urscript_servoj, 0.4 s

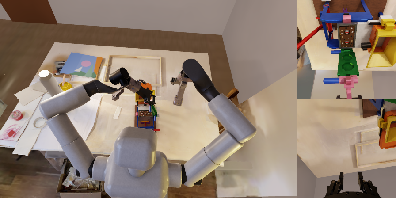R joints 151 34 -129 -84 18 -44 67, 492 -182 338, 45 7 -89, 11 99 13, 31. L joints -137 31 113 -92 83 -45 44, 384 -46 319, 7 -64 -77, 100 10 1, 40. Camera -195 -36 1152, 57 1 -82, 6 -100 3
servoj([2.6306, 0.5857, -2.2594, -1.4637, 0.3192, -0.7604, 1.1694]) # right
rq_move(144) # right
servoj([-2.3989, 0.5401, 1.9654, -1.5996, 1.4472, -0.7913, 0.7754]) # left
rq_move(112) # left

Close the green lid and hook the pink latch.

rq_move(141) # right
servoj([-2.4132, 0.6086, 1.9871, -1.6415, 1.4876, -0.7806, 0.8078]) # left
rq_move(152) # left
